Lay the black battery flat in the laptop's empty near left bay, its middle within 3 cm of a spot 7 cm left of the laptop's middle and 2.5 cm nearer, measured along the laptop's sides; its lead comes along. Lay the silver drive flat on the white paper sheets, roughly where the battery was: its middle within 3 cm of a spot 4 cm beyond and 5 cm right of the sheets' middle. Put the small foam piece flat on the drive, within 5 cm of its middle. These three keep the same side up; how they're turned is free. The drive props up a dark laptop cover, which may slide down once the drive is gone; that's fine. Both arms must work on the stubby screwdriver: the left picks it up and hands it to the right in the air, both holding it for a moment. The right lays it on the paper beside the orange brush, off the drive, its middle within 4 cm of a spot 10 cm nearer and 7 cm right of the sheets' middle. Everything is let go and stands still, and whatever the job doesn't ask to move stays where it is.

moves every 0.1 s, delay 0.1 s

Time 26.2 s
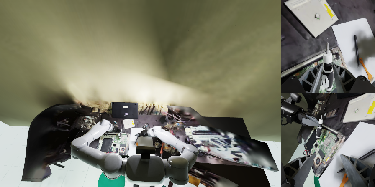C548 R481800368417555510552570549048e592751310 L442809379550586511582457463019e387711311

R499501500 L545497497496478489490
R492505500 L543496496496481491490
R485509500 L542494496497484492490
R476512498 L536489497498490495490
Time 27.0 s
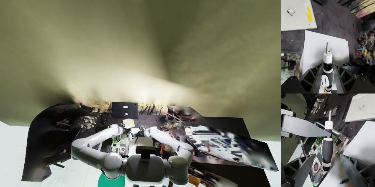C548 R472805369417555510552570549048e585754314 L470803377557578526581441499019e387713310

R496502498 L503498501
R498501498
R497500498
R498500498
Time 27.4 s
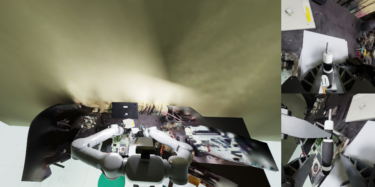C548 R471806369417555510552570549048e584755314 L470803376557578526581441499019e387713310

R498500498
hold
hold
hold
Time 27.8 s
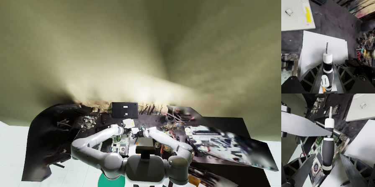C548 R471806368417555510552570549048e584755314 L471802377557578526581441499019e387713310

R499498500500500500461
R498498501500500500461
R498498501500499500476
R499498500500499500488
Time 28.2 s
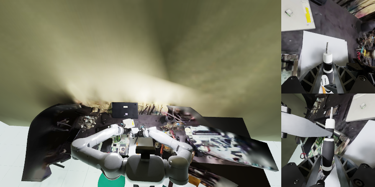C548 R470806369417555510552570549022e584755315 L471802377557578527581441499019e387713310

R499498500500500500488
R499499500500500500488
hold
hold
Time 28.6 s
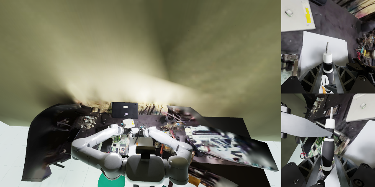C548 R470806369417555509552570549022e584755315 L471802377557578527581441499019e387713310

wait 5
L499499499500500500540
L498497498500500500540
R502500500 L490488496500500500536
R504501499 L483480494500500500517
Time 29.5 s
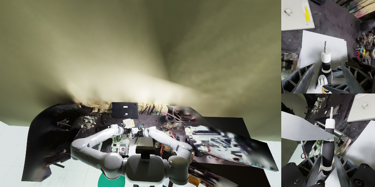C548 R470805368417555509552570549022e584755315 L470801376557578526581441498055e387712309

R511504493501499494490 L478481500502504503505
R517507487502498489490 L477485505504509505500
R524508479502496486490 L477496516506514507500
R529509475503495483490 L477507523507518510500
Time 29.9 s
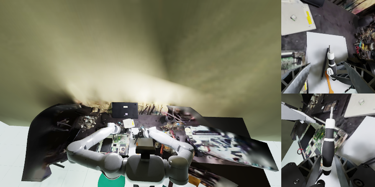C548 R474807364423563508558563552022e586753314 L463795375557579522582445487066e385710305

R531509474503494482490 L480512525508521511500
R530508473503494482490 L482512526508522510500
R530508474503495482490e514483506 L481513525507521511500
R529508473503495483490e512481509 L480513525507521511500
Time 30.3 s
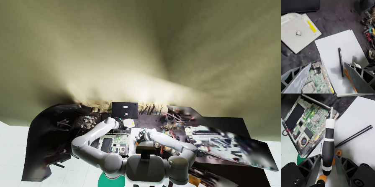C548 R485811353442581505568545558022e592750313 L455800384551585514579460454066e389711315

R532508476504494482490 L481513525507521511500
R531508474503494482490 L481513526507521511500
R529508474503494482490 L482513526507522510500
R529508473503494482490e500487513 L481513526508522511500
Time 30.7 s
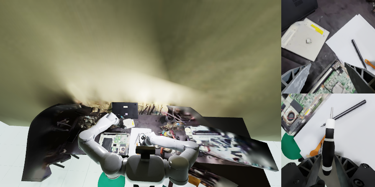C548 R498814342465594504573524565022e594745315 L449806394541591507564477426066e396711326

R527508474503495483490e497486516 L480513525507522511500
R527507478504494483490 L481513524507522511500
R518511482502495488490 L483517522507518510500
R510515487501497493490 L487521517505514507500
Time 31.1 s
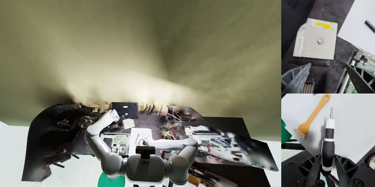C548 R509818332489599506571504570022e593742320 L442811404530595506538494408066e405711335

R506519493500499496490e494495510 L491527509502508504500
R503521495e494494511 L495531503501503503500
R503514503 L497524500
R502509501 L498515500
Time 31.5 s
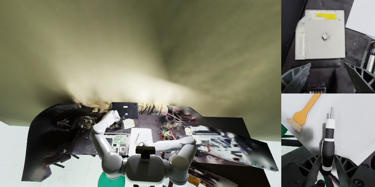C548 R510824329493600506570500572022e591742322 L440822407525596507528499404066e411716339

R501504500 L497506502
R501503499e499497503 L498502502
R501502499e499497503 L498500502
R502501500 L499500502
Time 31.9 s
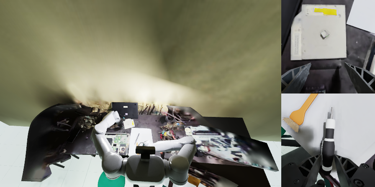C548 R510826329493600506570500572022e591741323 L439824407525597506527499404066e412718340

L499500501
hold
hold
hold
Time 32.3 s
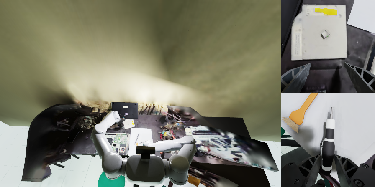C548 R510826329494600506570500572022e591741323 L439824407525597507527500404066e412718340

R502503500
R503505501
R503505500
R502504500
R501503499e498495506
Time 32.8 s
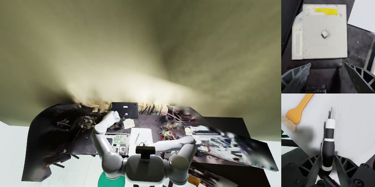C548 R511827330494600506570500572022e591741323 L439824407525597507528500404066e412718340

R501503499e498494507
R499502502
R499503502
R500500500
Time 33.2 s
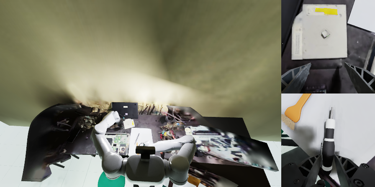C548 R511828329494600506570500572022e590740324 L439824407525597507528500404066e412718340

R500500500
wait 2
R500499500
R500498500
hold
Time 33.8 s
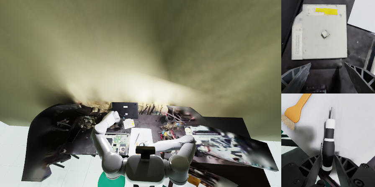C548 R511828329494600506570500571022e590740324 L439824407525597507528500404066e412718340

hold
hold
hold
R499498500500500500524
R500497500500500500524
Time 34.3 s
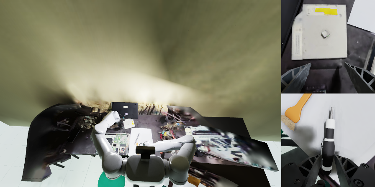C548 R511828329494600506570500571025e590740324 L439824407525597507528500404066e412718340

R499490501500500501517
R500483501
R497476509501501501500
R493473516501502503500e501483510
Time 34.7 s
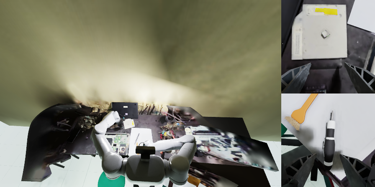C548 R511823329493600505570501571045e591738325 L439824407525597507528500404066e412718340

R484481534503504507500e499485510
R479490548504505509500
R476496555505506509500
R473498557505507510500
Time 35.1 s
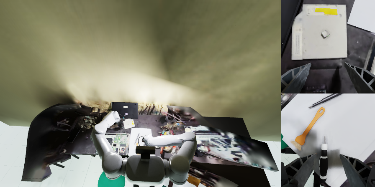C548 R504817343483598509573506568045e591734328 L439824407525597507528500404066e412718340

R471499556504507511500
R472499556503507511500
R472500555503507511500
R472500556504507511500
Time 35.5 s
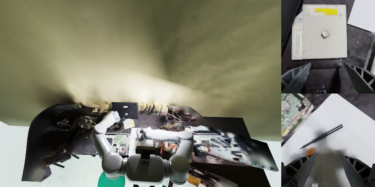C548 R493816367469593518578514561045e585735332 L439824407525597507528500404066e412718340

R471500554503507511500
R471500554503507511500
R471500555503507511500
R471500554503507511500
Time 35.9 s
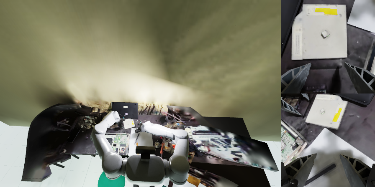C548 R483815390456586526580524555045e576737335 L439824407525597507528500404066e412718340

R471501552503507511500
R472503548503506510500
R480511534502505507500
R486518521501503504500
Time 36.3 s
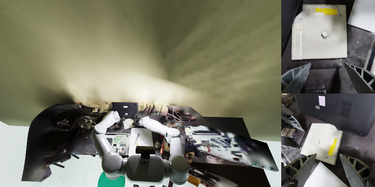C548 R473816411446577535580534549045e562739339 L439824407525597507528500404066e412718340

R493518508
R497513501
R498507499
R500504499
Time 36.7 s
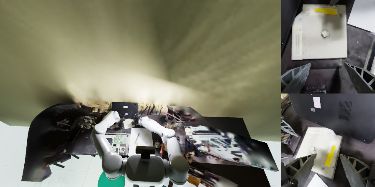C548 R470821416445575537580535548045e554740339 L439824407525597507528500404066e412718340

hold
hold
hold
hold
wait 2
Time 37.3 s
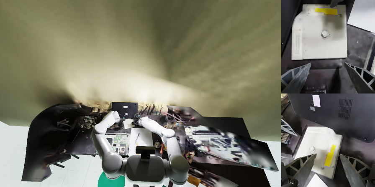C548 R470821415445575536580535548045e553741339 L439824407525597507528500404066e412718340

R500502500 L500502500
R500505501501500500500 L500504501
R499506500 L499505501
R499506499501500501500 L500505501
R499505500 L500505501
